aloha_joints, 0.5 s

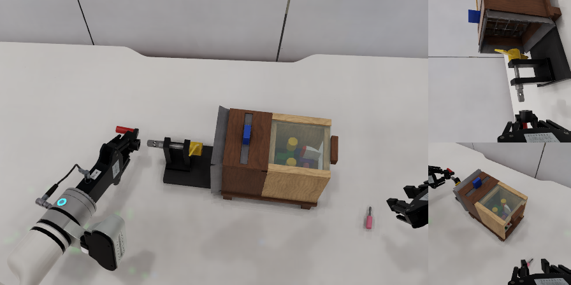R joints 45 42 -158 -121 -122 -26 -138, 324 -208 175, 37 29 -88, 60 -80 0, 28. L joints -10 -102 137 47 -37 39 82, 447 211 77, 88 -38 -27, -25 9 -96, 20. Camera 94 51 776, 46 2 -89, 4 -100 0
[-0.174, -1.777, 2.397, 0.816, -0.650, 0.681, 1.433, 0.32, 0.793, 0.726, -2.757, -2.108, -2.133, -0.459, -2.410, 0.45]

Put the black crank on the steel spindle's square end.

[-0.166, -1.820, 2.370, 0.824, -0.673, 0.674, 1.449, 0.09, 0.793, 0.726, -2.757, -2.108, -2.133, -0.459, -2.410, 0.45]
